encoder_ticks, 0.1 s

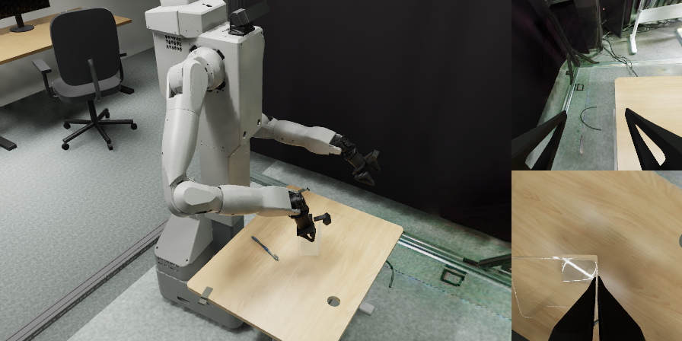R joints -26 -46 66 99 -78 -42 -31, 479 -130 98, 31 21 -93, 44 -90 -6, 3. L joints -5 10 0 -97 0 40 -1, 604 296 182, 79 9 -60, -1 -99 -16, 90. Torso joints -275. Base. Camera 918 -1411 1347, -39 73 -56, 88 48 0
1751,1526,2804,3169,1163,1569,1693,3,1990,2157,2045,946,2052,2498,2040,90,-275,0,0,2048

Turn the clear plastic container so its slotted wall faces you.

1735,1523,2822,3167,1192,1552,1734,0,1990,2157,2045,946,2052,2498,2040,89,-275,0,0,2048
